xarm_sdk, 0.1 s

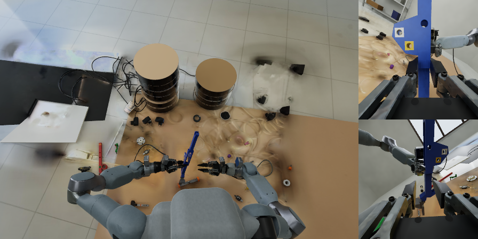R 281 -75 294, 9 99 8, 86 -4 -50, 31. L 306 4 300, 7 -100 -2, -87 -7 49, 18. Camera 66 52 1517, 40 -2 -92, -5 -100 0
right.set_servo_cartesian([280.8, -75.4, 293.6, -80.7, -59.3, -13.5])
right.set_gripper_position(260)
left.set_servo_cartesian([305.8, 4.2, 300.4, 92.2, -60.7, 2.0])
left.set_gripper_position(151)

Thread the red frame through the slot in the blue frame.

right.set_servo_cartesian([280.5, -56.4, 295.8, -79.0, -59.6, -14.0])
right.set_gripper_position(251)
left.set_servo_cartesian([302.4, 1.8, 311.1, 85.8, -60.3, 7.5])
left.set_gripper_position(0)
